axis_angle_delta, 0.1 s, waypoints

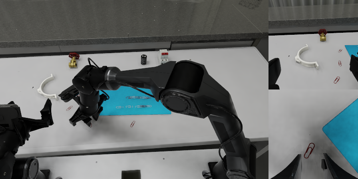R 196 138 28, -1 9 -100, 75 -66 -7, 26. L 181 295 150, 98 4 -19, 3 -100 -4, 100. Camera -148 -5 596, 64 -2 -76, -4 -100 0

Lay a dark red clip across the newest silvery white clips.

right position: -0.1 0.7 0.0; rotation: -0.15 -0.04 -0.99 16.3; gripper: 2.7
left position: 0.0 0.0 0.0
